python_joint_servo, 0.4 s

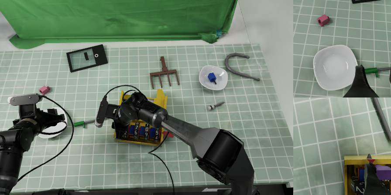R joints 52 117 -93 12 52 -34, 259 108 96, 6 35 -94, 99 -13 1, 26. L joints 7 55 -41 -1 41 1, 264 326 196, 64 7 -77, 12 -99 0, 38. Camera -1 -1 860, 44 0 -90, 0 -100 0
right.servo_j([0.902, 2.038, -1.631, 0.215, 0.914, -0.591])
right.gripper.move(0.026)
left.servo_j([0.126, 0.951, -0.718, -0.015, 0.717, 0.015])
left.gripper.move(0.038)

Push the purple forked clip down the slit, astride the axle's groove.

right.servo_j([0.898, 2.050, -1.630, 0.226, 0.905, -0.598])
right.gripper.move(0.000)
left.gripper.move(0.039)
